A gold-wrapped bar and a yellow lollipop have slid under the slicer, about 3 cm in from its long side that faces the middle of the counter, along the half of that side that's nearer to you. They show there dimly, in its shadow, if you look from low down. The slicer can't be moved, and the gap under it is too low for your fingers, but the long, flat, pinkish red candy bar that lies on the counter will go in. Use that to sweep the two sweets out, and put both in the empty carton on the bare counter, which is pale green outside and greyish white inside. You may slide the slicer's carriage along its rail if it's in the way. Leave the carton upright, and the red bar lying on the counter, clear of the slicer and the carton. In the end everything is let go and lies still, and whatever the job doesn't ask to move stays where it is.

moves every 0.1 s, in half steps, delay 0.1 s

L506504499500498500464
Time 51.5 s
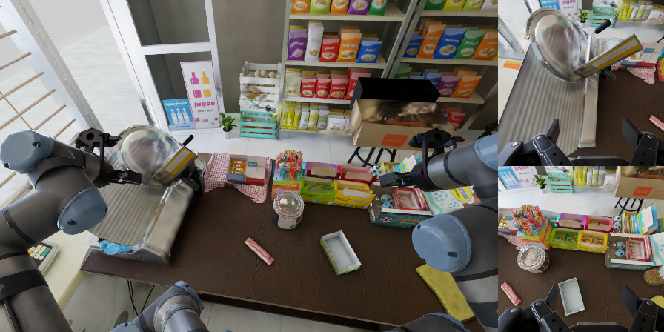C546 R601634358499587550600502497088 L405634365502587550600500496087

L513508498500498500464
L538526495500490500464
L563544490500486500490
L601570485500476500478
L630590480500470500493
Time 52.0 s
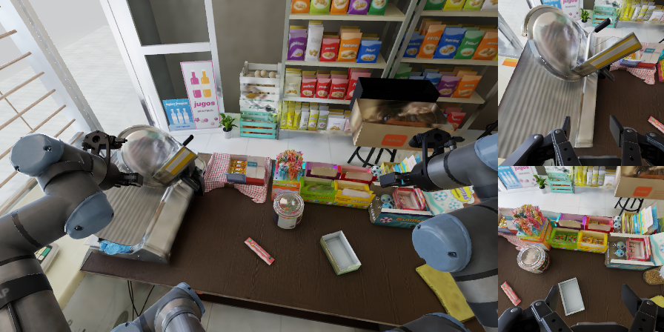C546 R601634358499587550600502497088 L409637365500587550600500499055

L655606477500464500500
L670616474500460500500
L679620471500458500500
L683624470500456500500
L685626469500456500500
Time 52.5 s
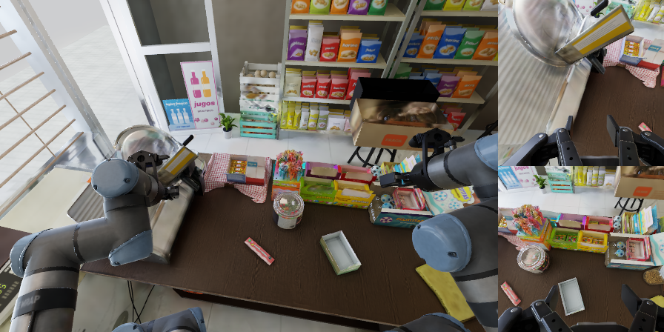C546 R601634358499587550600502497088 L431653362491587548598500518051

L687626469500456500500
L685628469502458500500
L685630469502458500500
L679634469502460500500
L673638468502462500500
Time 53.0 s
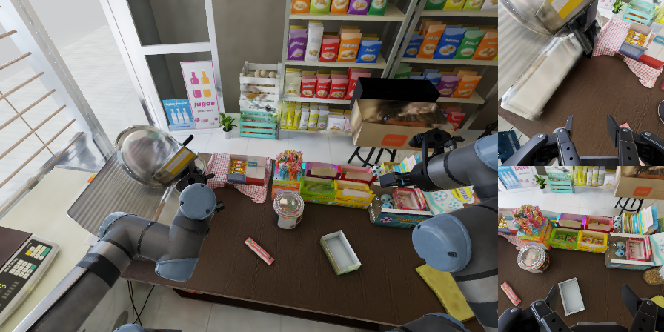C546 R601634358499587550600502497088 L459672358481588544592500539051

L665642471500464500500
L658646473500464500500
L654650475500466500500
L649652476500466500500
L645652475500468500500
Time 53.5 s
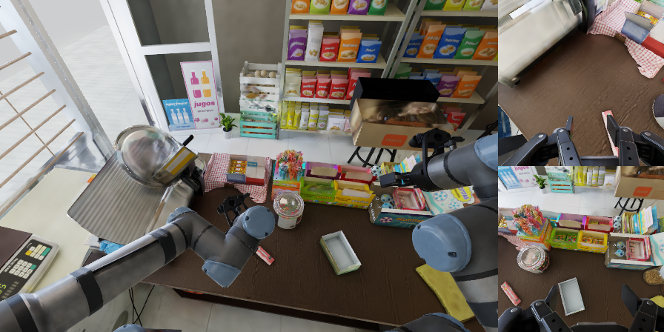C546 R601634358499587550600502497088 L486696353472588539582500558051

L643650477500468500500
L629636478500472500500
L616622482500476500500
L587594484500482500500
L563568490500486500500
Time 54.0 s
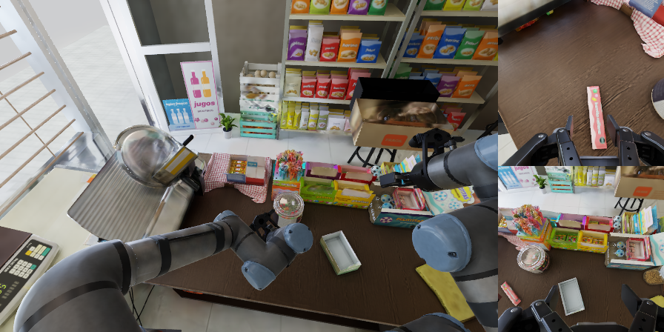C546 R601634358499587550600502497088 L504714350467588534573501568051

L538542493500492498500
L523524496
L513512498
L506506499
L504502501
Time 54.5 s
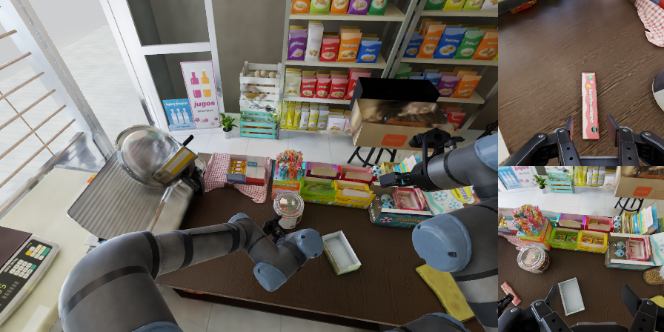C546 R601634358499587550600502497088 L510721349466588533570500572051

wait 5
L500508500
L502518500500500502500
L506544501501498504500
L508566502503498505500
L510576502505498505500
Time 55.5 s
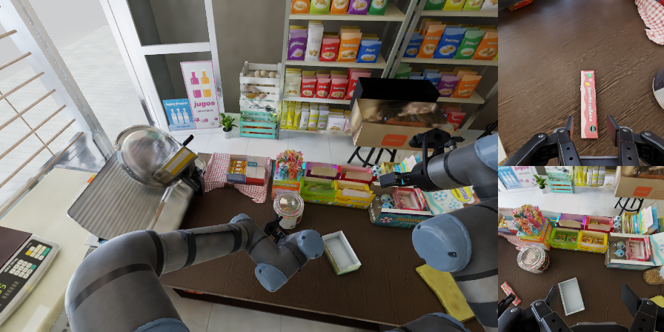C546 R601634358499587550600502497088 L511723350466588533570500572051

L508578502505498505500
L504568501
L502556500
L500538500502500502460
L498524500500500500460
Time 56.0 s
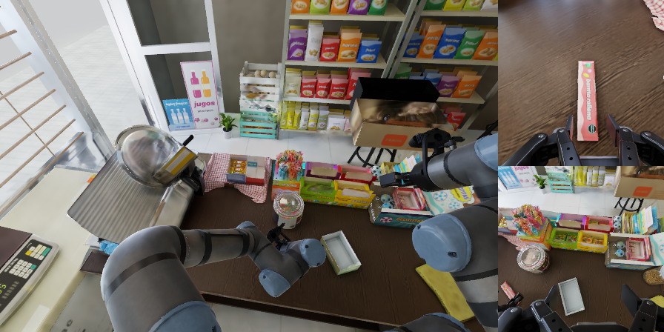C546 R601634358499587550600502497088 L512734350464587534569500572051

L498514498500500500460
L498508498
L498504498500500500462
L496504497500500502468
L496504497500500502468
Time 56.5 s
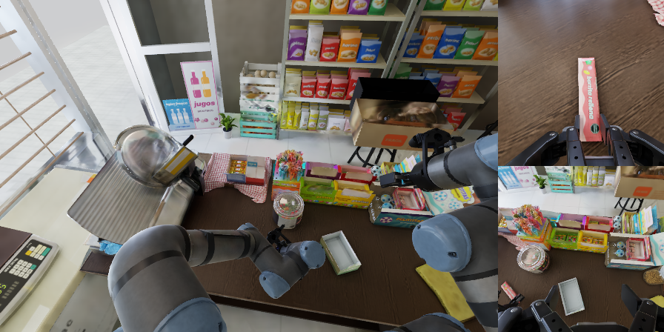C546 R601634358499587550600502497088 L513736350464587535569500572031

L496504497500500502468
L496504497
L496504497
L496498497
L496494497
L490478498
L484464499498496500490
L451456501500486500490
L418456503500478500490
L373468504500464500490
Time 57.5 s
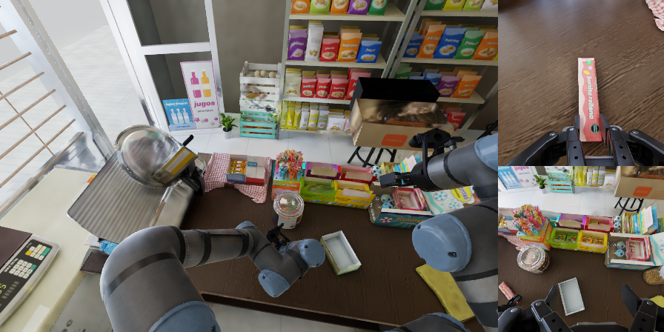C546 R601634358499587550600502497088 L510732350463586534568500574031

L338480505500454500490
L314490505500446500490
L298496504500442500490
L292500503500438500490
L288502502500438500490
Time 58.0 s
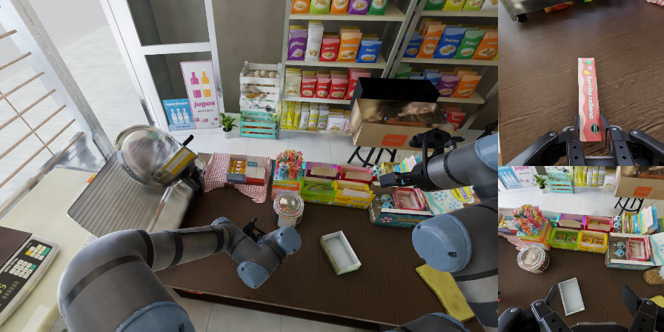C546 R601634358499587550600502497088 L487729351456586524549500587031

L298510502500442500490
L310516502500448500490
L347526503500460500490
L377532503500470500490
L416530502500482500490
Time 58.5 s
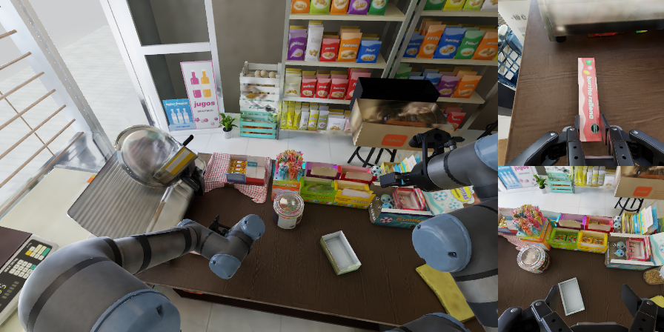C546 R601634358499587550600502497088 L458731352451586511522500598031

L445526502500490500490
L467518500
L482512499
L490506498
L494504499
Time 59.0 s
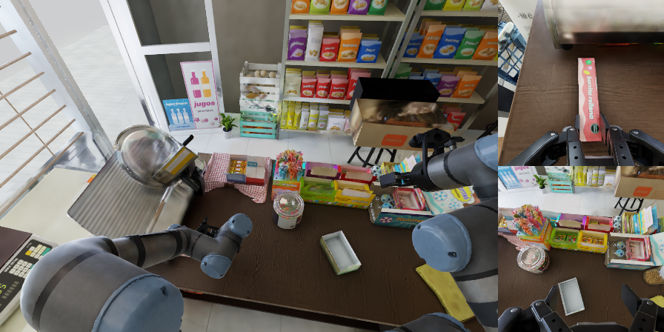C546 R601634358499587550600502497088 L450734353451587508516500599031

L496502499
hold
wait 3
L494498501
L485498503
L458498508
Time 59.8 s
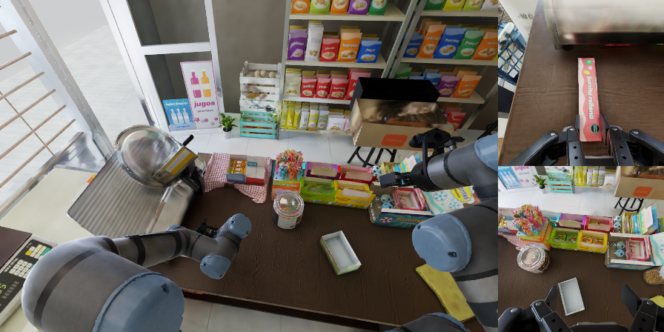C546 R601634358499587550600502497088 L449735352450586508516500599031

L435498512500502500490
L411498515
L397498519
L388498519
L384498518
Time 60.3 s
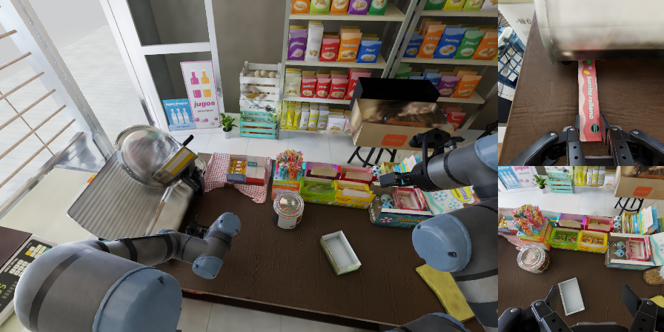C546 R601634358499587550600502497088 L439735354450586508517500599031

L393498516500508500490
L402498514500514500490
L434498506500536500490
L462498497500554500490
L490498490500572500490
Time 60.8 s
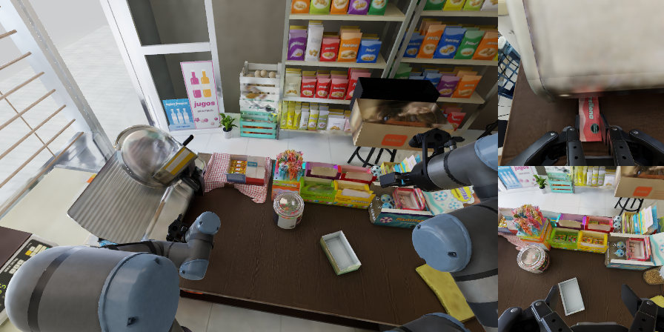C546 R601634358499587550600502497088 L424735356451587511523501597031

L507498485500584500490
L518498483502590500490
L522498480502594500490
L523496484502588500490
L523496488502582500490
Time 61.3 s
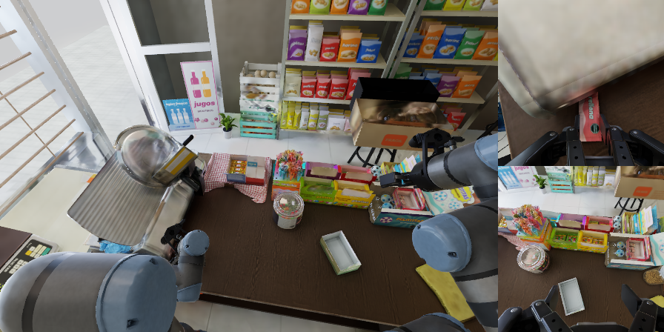C546 R601634358499587550600502497088 L424735354461587530561500579031

L514496511502548500490
L506496532502516500490
L499496549502490500490
L496498562500476500490
L504498556500496500490
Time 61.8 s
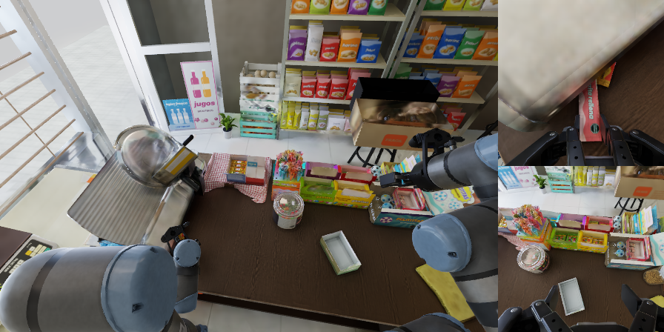C546 R601634358499587550600502497088 L426735356468587538577500564031

L513500547500522500490
L524500535500550500490
L532500526500572500490
L535500519500584500490
L537498517502592500490
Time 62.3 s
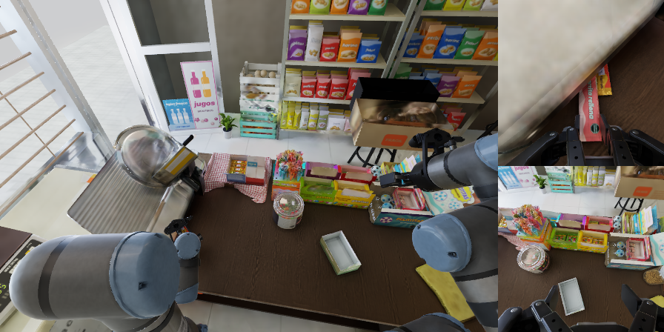C546 R601634358499587550600502497088 L428735363473587542585500553031

L546498517502590500490
L552496516502588500490
L566496519502578500490
L580496519502568500490
L592496518502554500490
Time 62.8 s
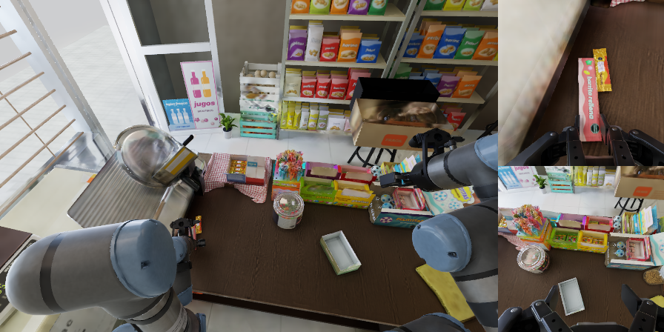C546 R601634358499587550600502497088 L436735366496587549600500507031

L603498514502542500490
L610498509500530500490
L615500504500522500490
L616500500500516500490
L616500498500512498490
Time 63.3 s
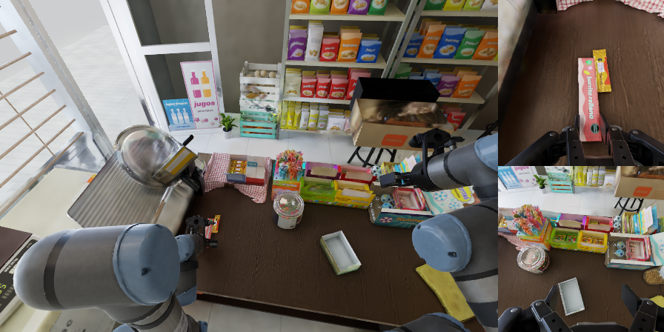C546 R601634358499587550600502497088 L452735367505587550599501488031

L598500497500508498490
L578500497
L553498498
L533498500
L518498501
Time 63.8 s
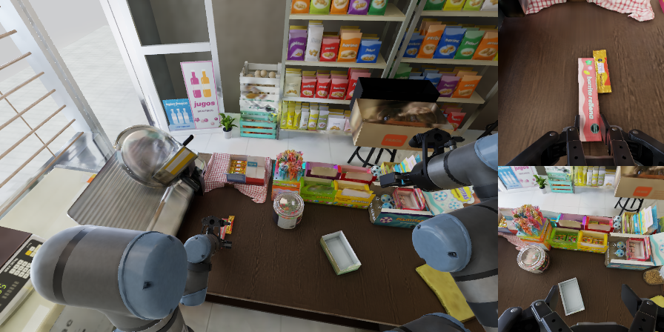C546 R601634358499587550600502497088 L464735367508587549599500485031

L508500502
L504500501
hold
hold
hold
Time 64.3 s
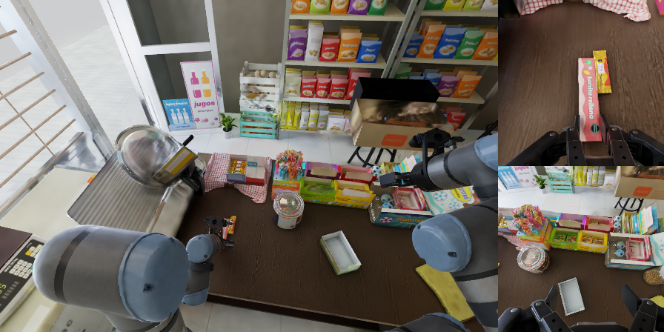C546 R601634358499587550600502497088 L465735367508587549599500485031

hold
L489496504500492500490
L478494508500482500490
L451486521500450500490
L426480533500422500490
L431482542500394502490
L442484546500376502490
L462490548502364502490
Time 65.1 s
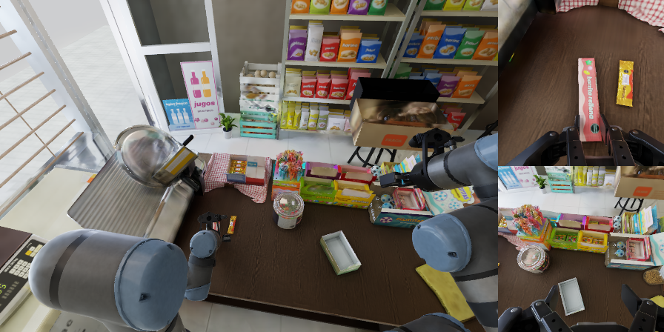C546 R601634358499587550600502497088 L458733370493587549599500514031

L478494549502360502490
L489498549504356503490
L495498548504356503490
L491500545502362502490
L487502544502368502490
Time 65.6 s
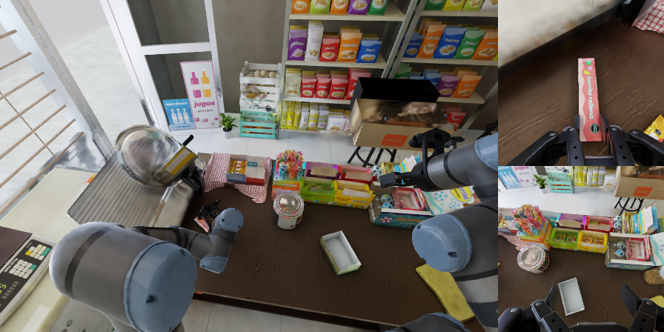C546 R601634358499587550600502497088 L454733378463587532565500576031

L462506538502398502490
L439508531501428504490
L413510526500456502490
L398510523500476502490
L388508521500488502490
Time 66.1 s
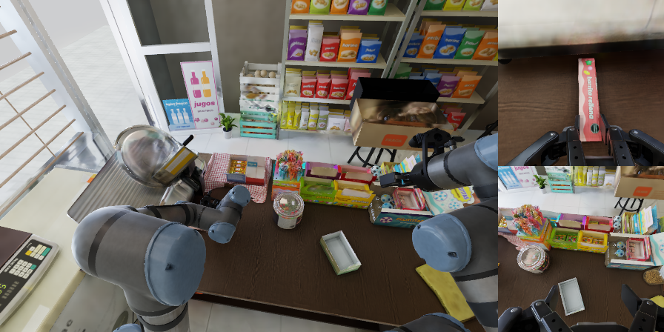C546 R601634358499587550600502497088 L447734384451587510520500598031

L382506518
L387504515500502500490
L394500512500508500490
L424498506500530500490
L452498497500550500490
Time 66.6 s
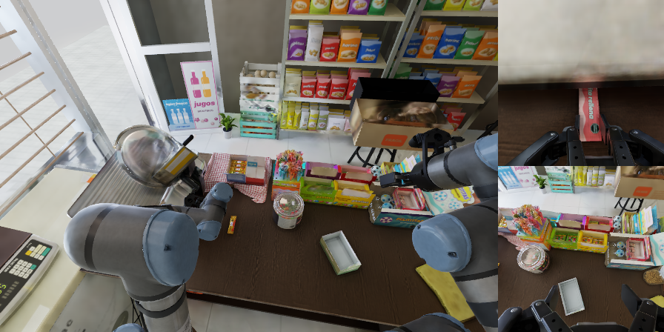C546 R601634358499587550600502497088 L432735386451587510519500598031

L482498490500568500490
L501498484500582500490
L514498480500590500490
L521498478500594500490
L522498482500590500490
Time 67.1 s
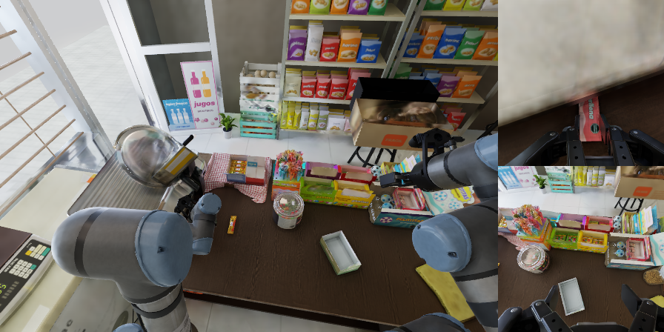C546 R601634358499587550600502497088 L429735385458587526552500586031

L521498484502586502490
L513498507502552502490
L505498525502522502490
L498498544500494500490
L493500558500476500490
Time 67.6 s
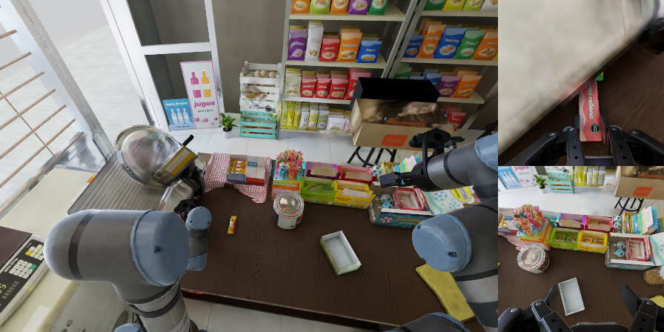C546 R601634358499587550600502497088 L431735385469587539578500563031

L502500553500494500490
L512500545500518500490
L522500535500548500490
L530500526500570500490
L533500519500584500490
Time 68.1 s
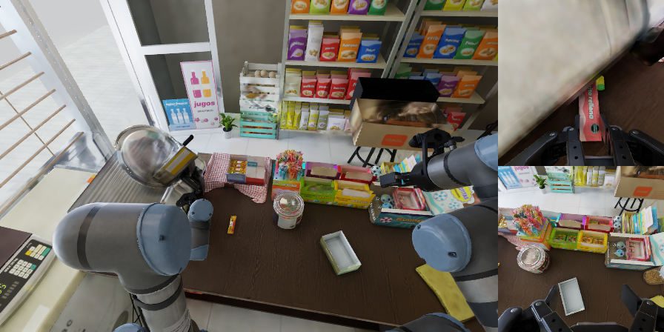C546 R601634358499587550600502497088 L432735392470587540580500560031

L536500515500590500490
L542500512500590500490
L549498511502588500490
L566498509502580500490
L580498505502572500490
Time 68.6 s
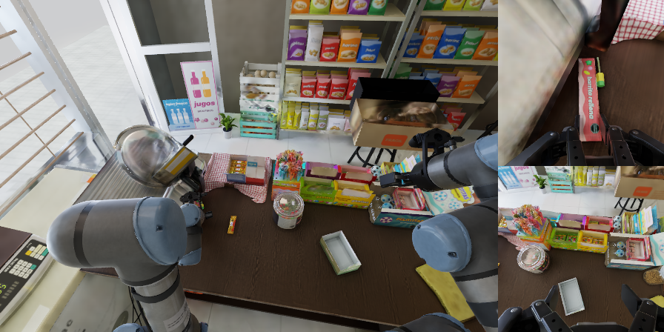C546 R601634358499587550600502497088 L438735395491587549598500519031

L593498504502558500490
L602498501500548500490
L589500501500536500490
L573500500500526500490
L549500499500516500490
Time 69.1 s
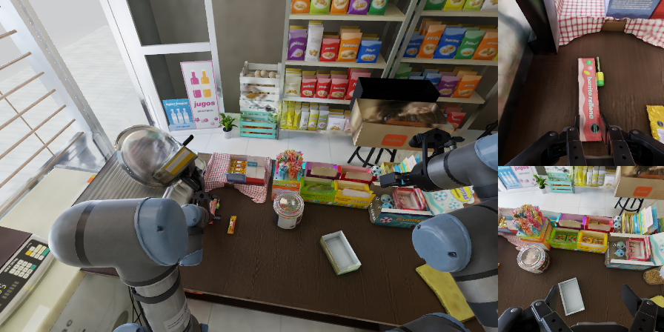C546 R601634358499587550600502497088 L451734396505586550599500490031

L529500499500508500490
L516502499
L508502500
L504502499
hold
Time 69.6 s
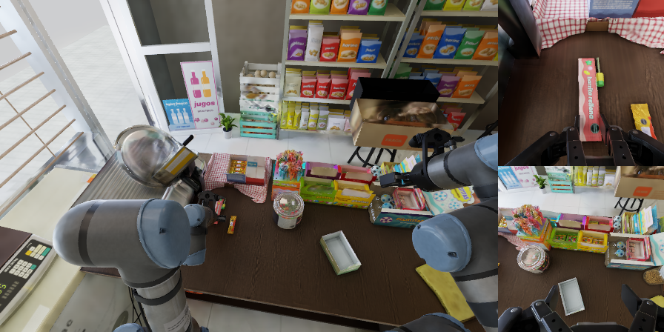C546 R601634358499587550600502497088 L456734396508586550599500485031

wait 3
L496496497
L493492493
L484478479500496500490
L476464465500492500490
L473462430500492500490
L471464399500492500490
L475476365
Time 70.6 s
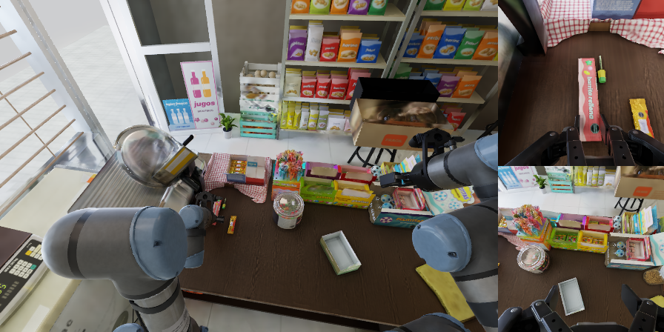C546 R601634358499587550600502497088 L454731391507586550599500487031

L480488341
L484504352500500500490
L489516369
L493528409
L495536442
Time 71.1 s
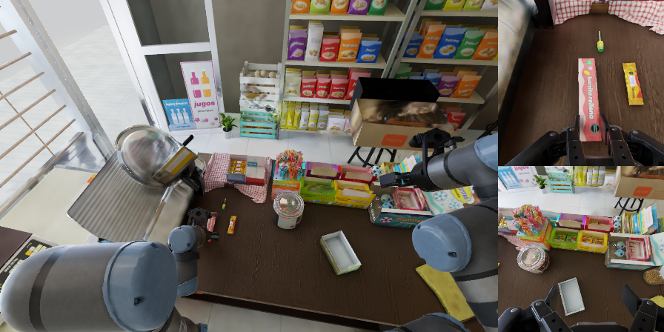C546 R601634358499587550600502497088 L451730371506587550599500488031

L498534467
L499530484
L500522492500502500516
L499514496500502500516
L498508498500500500516
